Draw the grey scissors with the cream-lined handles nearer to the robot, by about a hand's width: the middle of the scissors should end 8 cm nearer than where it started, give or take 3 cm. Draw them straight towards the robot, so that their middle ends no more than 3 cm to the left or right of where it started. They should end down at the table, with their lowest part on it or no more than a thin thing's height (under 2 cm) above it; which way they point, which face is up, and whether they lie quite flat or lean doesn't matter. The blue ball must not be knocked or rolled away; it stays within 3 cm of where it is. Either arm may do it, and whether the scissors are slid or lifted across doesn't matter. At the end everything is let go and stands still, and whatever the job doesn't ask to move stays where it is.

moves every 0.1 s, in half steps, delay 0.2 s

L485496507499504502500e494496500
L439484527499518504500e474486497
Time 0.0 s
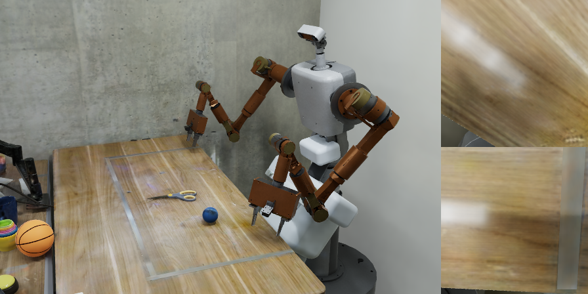C520 R464693800473596489463500593084e519694837 L540694586477597489414485548084e589694622

L385470558497534508500e450472492
L341454591495548509500e429456491
L320444626493560508500e412440491
L317440657491566507500e400426493
L331444677492564504500e397412496
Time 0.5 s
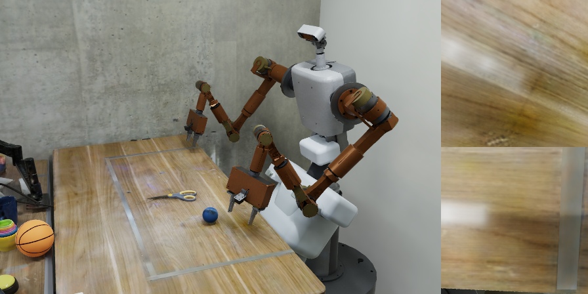C520 R464693800473596489463500593084e519694837 L509687606470595495437484576084e576685621

L357452682492560497500e396400498
L384464671489552494500e402390500
L408476647489540490500e411386504
L426484614490528488500e423384508
L439486578491516488500e435390508
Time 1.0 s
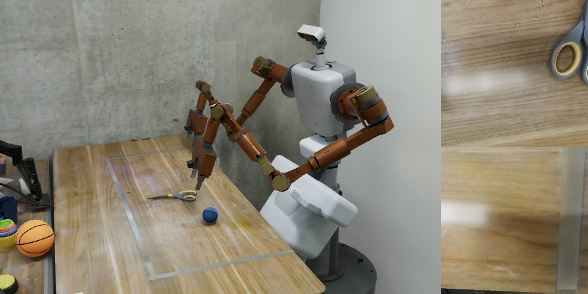C520 R464693800473596489463500593084e519694837 L474678652474597502483493598084e553661621

L450488550495508490500e450400507
L460486528496502492500e463416508
L470484512498498495500e475436506
L479488505e486460503
L489492500e496484501
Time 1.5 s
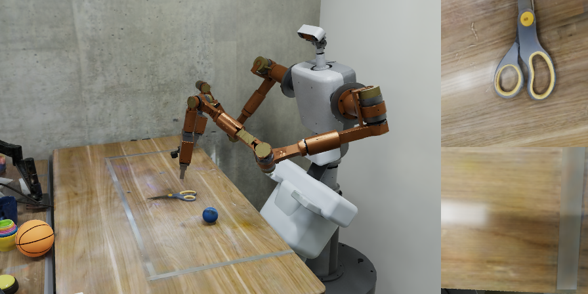C520 R464693800473596489463500593084e519694837 L462676665483599498491500600084e540639623

L497496501
hold
hold
L498496499
L498496499
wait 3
L489530507500498500500e502508511
L467598515500496500500e507524534
L458650516500496500500e511536551
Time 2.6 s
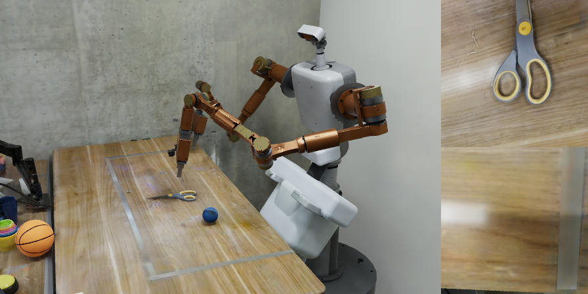C520 R464693800473596489463500593084e519694837 L459677665483598498489500599084e539637625

L471626511e511532545
L490556503e504512523
L499510502
hold
hold
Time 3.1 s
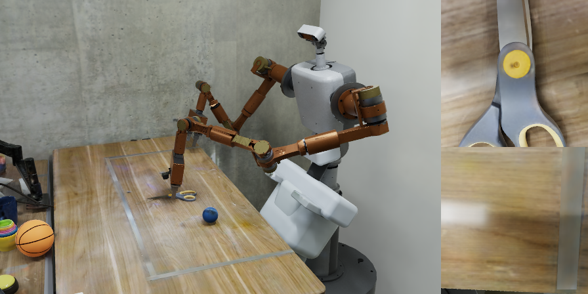C520 R464693800473596489463500593084e519694837 L454700667483599498488500599084e541642632

hold
L500504500498500499460
L500506500498498499460
L498506499500500500480
L497506501
L499506502
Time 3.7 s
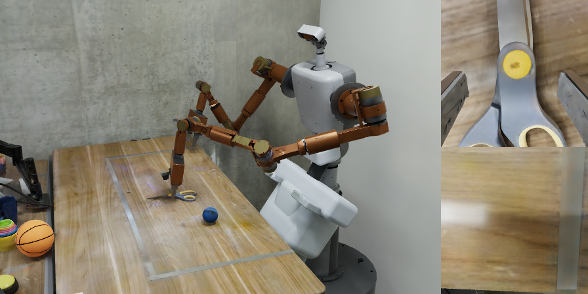C520 R464693800473596489463500593084e519694837 L453701667483599497487500599047e541642632

L500504500
L500504500e497492490
L500506500e497490490
L497504497
L498504499
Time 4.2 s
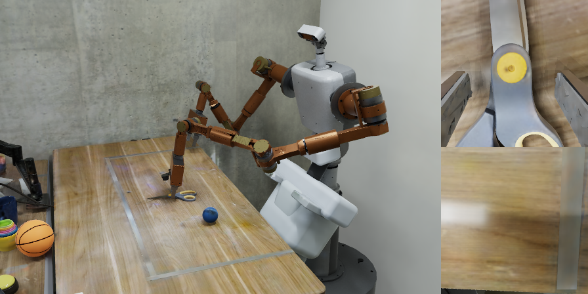C520 R464693800473596489463500593084e519694837 L454703667484599498488500599046e540641632

L500504500
L500504500
L497504501
L498506499
Le496492492
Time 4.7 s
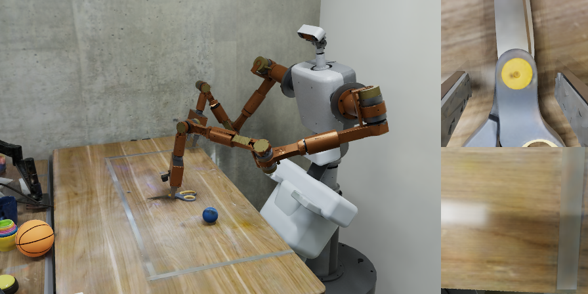C520 R464693800473596489463500593084e519694837 L453703667483599497487500599046e540641631

Le497490490
hold
hold
hold
L500500500500498500460
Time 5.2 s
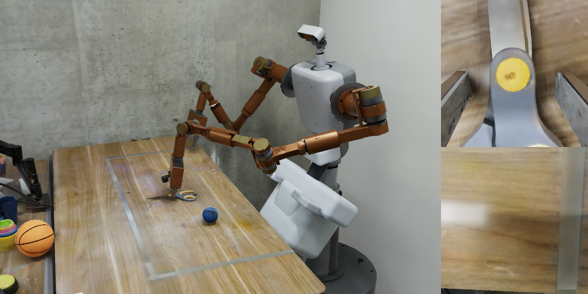C520 R464693800473596489463500593084e519694837 L453704667483599498488500599045e540640631

L500500500500500500460
L500500500500500500475
L500500500500500500477
L500500500500500500477
L499500502500500500477
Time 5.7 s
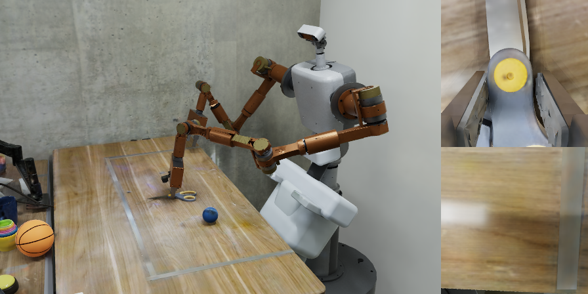C520 R464693800473596489463500593084e519694837 L453704667483599498487500599024e540640631

L502490501
L506480502
L502486501
hold
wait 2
L507500505e502504494
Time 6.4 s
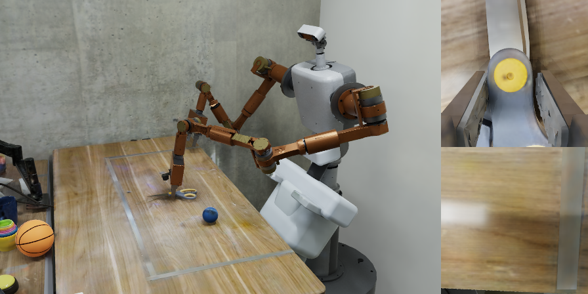C520 R464693800473596489463500593084e519694837 L454702668483599497488501599024e540640629

L525500513e506514483
L547504522e514526469
L564508523e519534460
L573510522e520534458
L568510517e518530462
L546508508e513520475
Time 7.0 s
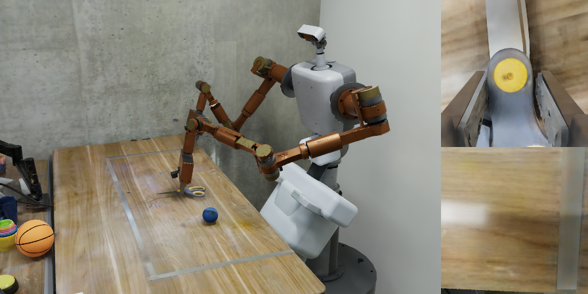C520 R464693800473596489463500593084e519694837 L466702673483598498487500599024e542644624

L518504502e505508491
hold
hold
hold
hold
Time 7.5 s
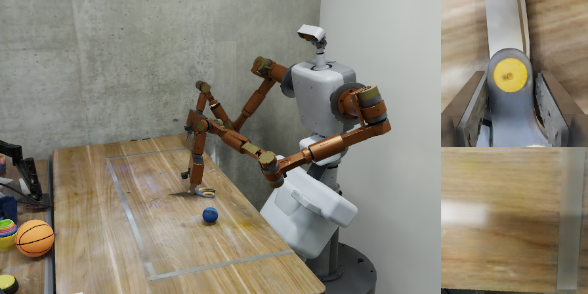C520 R464693800473596489463500593084e519694837 L472703674483599497488501599024e545648620

L500500500500500500529
L500500500500500500529
L500500500500500500519
hold
hold
hold
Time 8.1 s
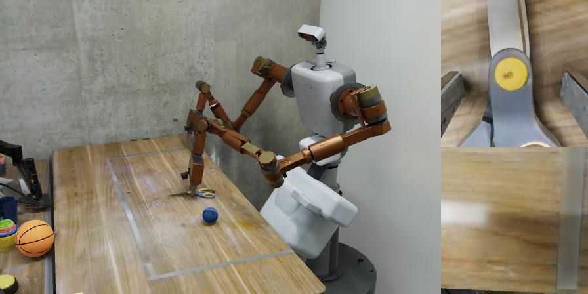C520 R464693800473596489463500593084e519694837 L472703674483599497488501599053e544646619

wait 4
L506456502e492484497
L520376503e478450490
L523358502e474442488
L510426502e488468493
L502484501
hold
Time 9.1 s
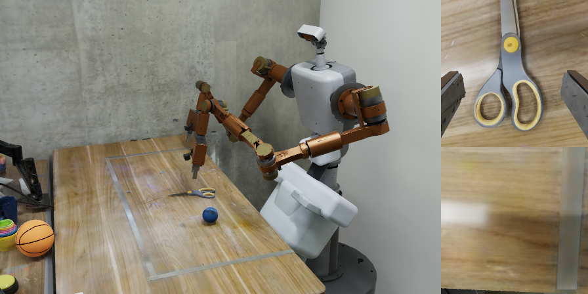C520 R464693800473596489463500593084e519694837 L475681675483598497488500599053e541640618

hold
hold
hold
hold
hold
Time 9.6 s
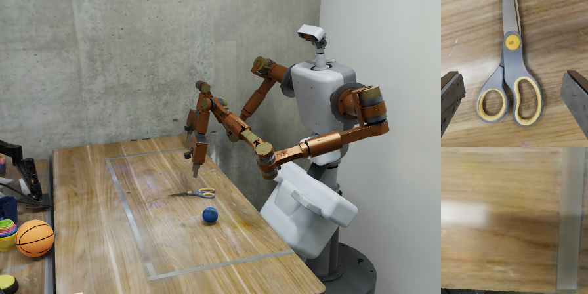C520 R464693800473596489463500593084e519694837 L475682675483598497488501599053e541639618

hold
hold
hold
hold
hold
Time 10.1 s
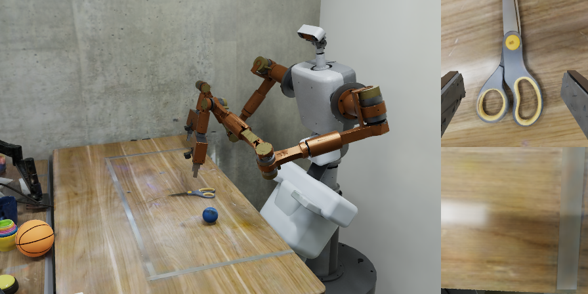C520 R464693800473596489463500593084e519694837 L475682675483598497488501599053e541639618

hold
hold
